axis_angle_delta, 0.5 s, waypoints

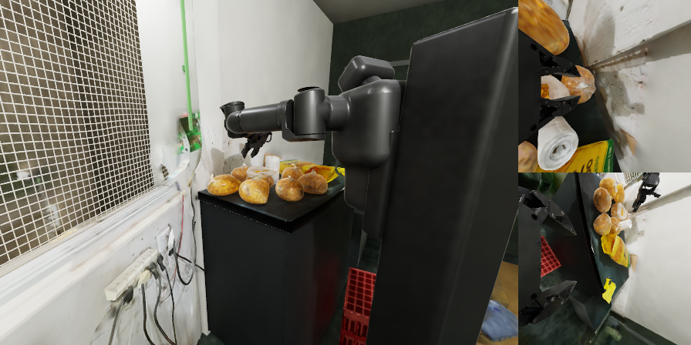R 267 -442 255, 77 29 -57, 36 -93 1, 103. L 699 268 185, 68 19 -71, 26 -96 0, 47. Camera -599 519 416, 94 -23 -25, -24 -97 0

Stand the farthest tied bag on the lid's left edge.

left position: 4.8 1.6 -5.7; rotation: -0.60 0.79 0.12 0.4; gripper: 4.8
